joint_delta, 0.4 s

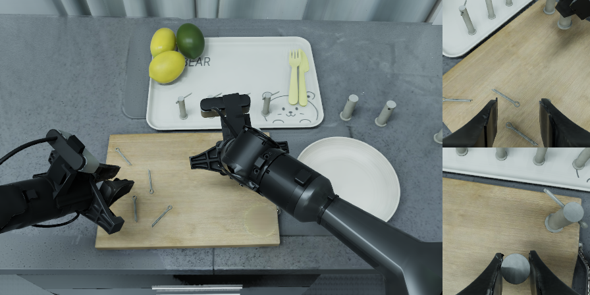R joints 50 106 -93 -23 57 45, 354 3 93, 51 9 -86, 21 -98 2, 19. L joints 1 63 -47 -46 49 66, 278 182 139, 54 -51 -67, -69 -72 -1, 29. Camera 5 11 705, 51 2 -86, 3 -100 -1

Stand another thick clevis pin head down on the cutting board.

R510551468408436581481
